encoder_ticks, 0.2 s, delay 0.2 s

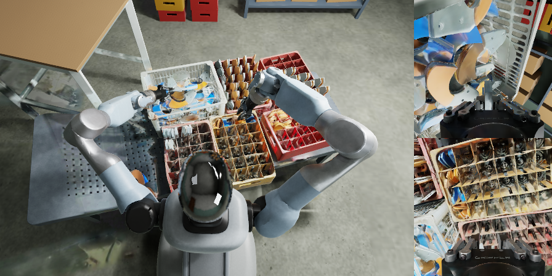R joints 91 56 -119 97 -108 20 59, 475 -142 390, 8 31 -95, -100 0 -9, 31. L joints 119 53 -55 -79 124 18 -5, 719 195 275, 66 -51 -55, 68 10 73, 12. Camera -145 -10 1373, 46 1 -89, 2 -100 -1
3083,2680,693,3150,816,2280,2719,31,3403,2649,1424,1154,3455,2255,1995,12

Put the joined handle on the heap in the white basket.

3083,2680,693,3150,816,2280,2719,34,3410,2652,1423,1157,3459,2258,2001,0
